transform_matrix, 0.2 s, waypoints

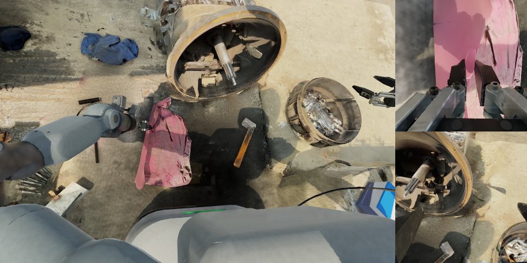R 419 -456 549, 75 30 -59, 37 -93 0, 101. L 388 189 87, 11 -51 -85, -17 -86 49, 10. Camera 150 196 1028, 22 -23 -95, -6 -97 22
right matrix: 0.554 0.369 0.746 0.419 0.216 -0.929 0.299 -0.456 0.804 -0.004 -0.595 0.549; gripper: 0.101
left matrix: 0.979 -0.168 0.112 0.388 -0.090 -0.858 -0.507 0.189 0.182 0.486 -0.855 0.087; gripper: 0.010

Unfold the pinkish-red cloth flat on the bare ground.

left matrix: 0.981 -0.159 0.111 0.394 -0.076 -0.842 -0.534 0.210 0.178 0.515 -0.838 0.079; gripper: 0.000
